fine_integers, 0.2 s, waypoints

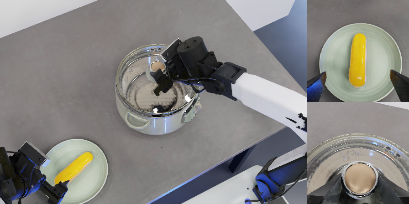R 388 -155 205, 72 30 -62, 37 -93 -2, 46. L 274 204 130, 29 -50 -82, -90 -42 -6, 87. Camera -77 96 995, 42 -21 -88, -45 -89 0
38849,-15519,20466,-26362,-4908,-12663,4552,27400,20444,12998,23134,-14997,7800,8684

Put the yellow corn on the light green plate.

39137,-15388,20245,-26435,-4773,-12845,0,26899,20497,13297,22877,-15160,7658,8776
